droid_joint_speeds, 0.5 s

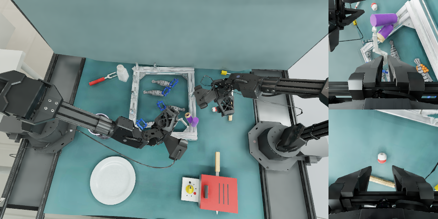R joints -32 -1 42 -1 49 -49, 152 -238 55, 0 -2 -100, 96 28 -1, 41. L joints -8 21 10 64 46 -16, 53 -50 119, 57 -50 -66, -56 35 -75, 6. Camera -175 -21 802, 36 2 -93, 7 -100 1

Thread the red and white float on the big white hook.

[0.00, 0.12, 0.04, 0.00, -0.15, 0.13, 0.41, 0.00, 0.00, 0.00, 0.00, 0.00, 0.00, 1.00]
